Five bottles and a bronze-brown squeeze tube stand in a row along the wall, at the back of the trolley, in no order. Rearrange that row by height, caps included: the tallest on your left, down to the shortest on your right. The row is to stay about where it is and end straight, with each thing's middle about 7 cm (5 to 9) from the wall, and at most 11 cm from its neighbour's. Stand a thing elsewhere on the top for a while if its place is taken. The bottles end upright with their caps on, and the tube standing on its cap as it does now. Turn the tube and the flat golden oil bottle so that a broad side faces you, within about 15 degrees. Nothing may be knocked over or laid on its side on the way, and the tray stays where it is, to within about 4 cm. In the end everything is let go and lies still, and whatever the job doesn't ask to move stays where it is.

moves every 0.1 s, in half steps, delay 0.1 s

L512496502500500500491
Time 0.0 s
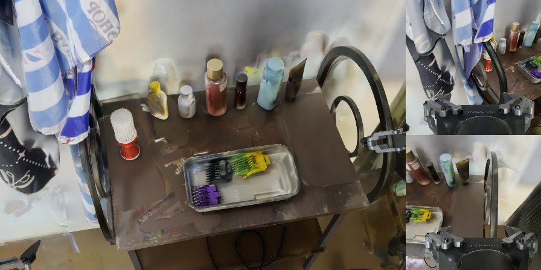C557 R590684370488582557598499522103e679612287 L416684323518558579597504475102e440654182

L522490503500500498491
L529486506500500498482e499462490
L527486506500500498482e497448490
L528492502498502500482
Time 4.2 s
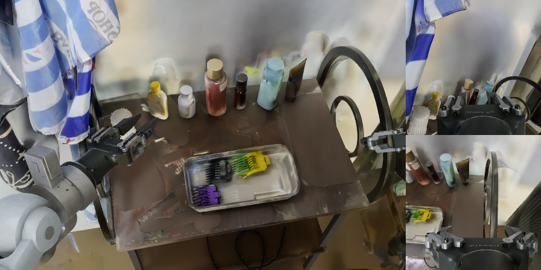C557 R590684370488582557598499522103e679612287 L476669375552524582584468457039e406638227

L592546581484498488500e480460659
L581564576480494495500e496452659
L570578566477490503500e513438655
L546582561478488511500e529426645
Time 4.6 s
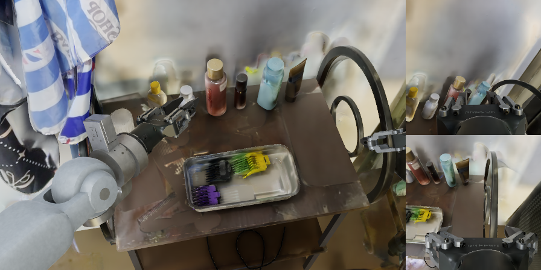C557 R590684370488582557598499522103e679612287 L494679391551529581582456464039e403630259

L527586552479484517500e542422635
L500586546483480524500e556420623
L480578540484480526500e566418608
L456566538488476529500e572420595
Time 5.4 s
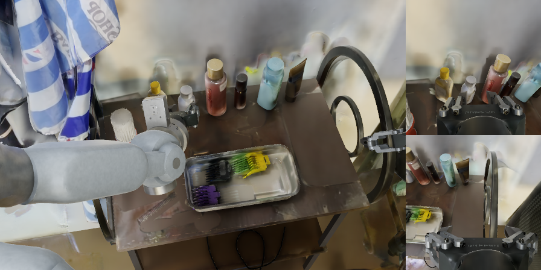C557 R590684370488582557598499522103e679612287 L487705407510556582598482500039e427600302

L428492523502480527500e562452531
L441484520505484521500e552462521
L456486514504488515500e539472513
L470488510503492510500e523482507
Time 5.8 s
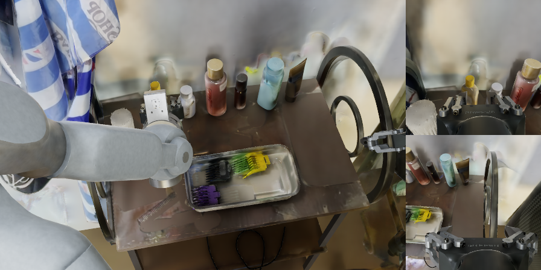C557 R590684370488582557598499522103e679612287 L475705411492555583599497512039e438591308

L487492506e510492501
L495496503
L496496501
L498496502
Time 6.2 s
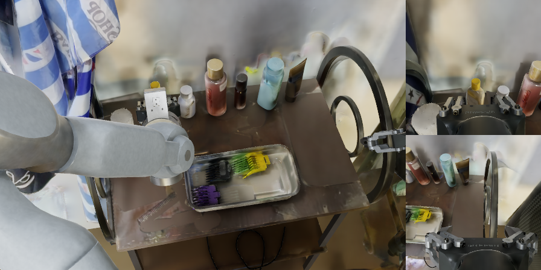C557 R590684370488582557598499522103e679612287 L471703412487554583599501515039e441590310

L498496502
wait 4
L499506510
L497514520
L496520526
L499518524
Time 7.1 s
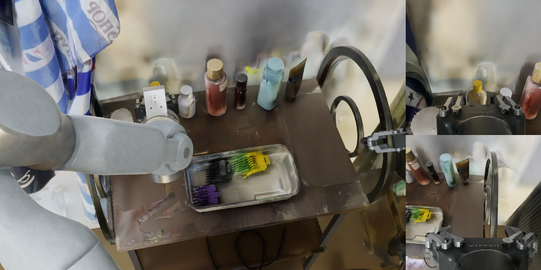C557 R590684370488582557598499522103e679612287 L470704414486553583599501516039e442590310

L499516524498502498500
L501518524e494522511
L498518526
L499518524
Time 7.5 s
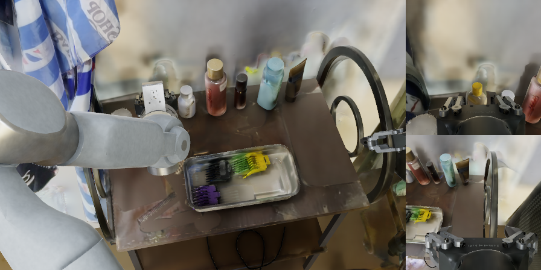C557 R590684370488582557598499522103e679612287 L470708419487554583599501515039e442594313

L499516522
L501514520
L502514518
L502514516
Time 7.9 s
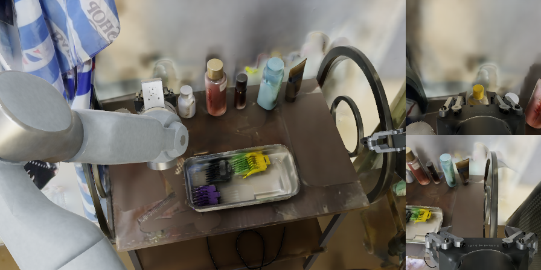C557 R590684370488582557598499522103e679612287 L469710423487554583599501515039e442597316

L502512514
L502512512
L502510512
L503510510
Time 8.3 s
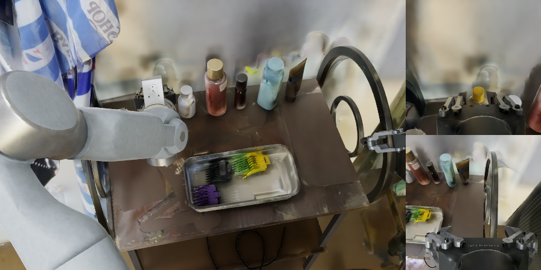C557 R590684370488582557598499522103e679612287 L469712426487554583599501515039e443599317

L503510510
L503510508
L504508503500500500491
L504504501500500500491
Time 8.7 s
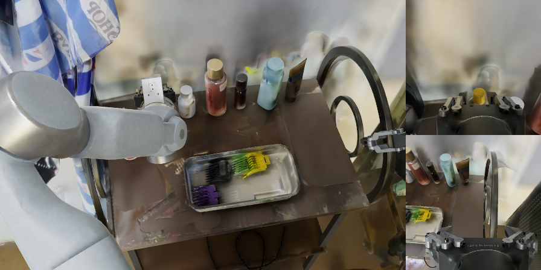C557 R590684370488582557598499522103e679612287 L468713428487554583599501515038e444601318

L504504499498502500482
L504504499498502500482
L502502500500500500482
L500500500500500500485
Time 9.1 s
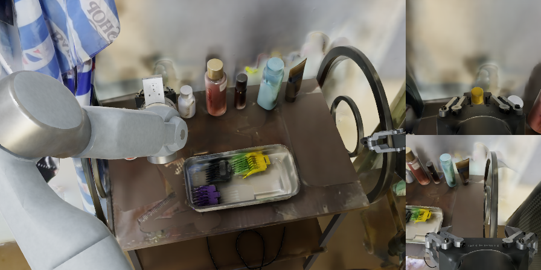C557 R590684370488582557598499522103e679612287 L469714428487554583599501514023e444601319

L502500500500500498491
L502500500500500500491
L502494500500500500491
L500486500
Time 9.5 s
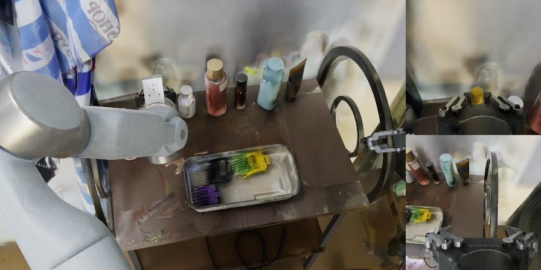C557 R590684370488582557598499522103e679612287 L469714428487554583599501515023e444601318

L502476498
L501470494
L501480494
L498492498
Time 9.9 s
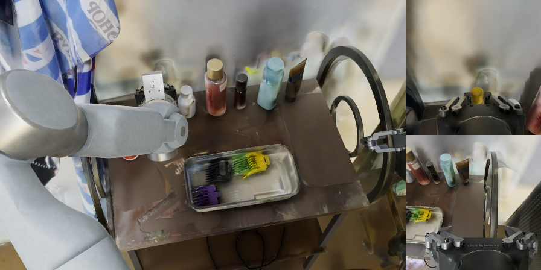C557 R590684370488582557598499522103e679612287 L469710428487554583599501514023e444598317

hold
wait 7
L502498488
L505496476500498500490
L508496471
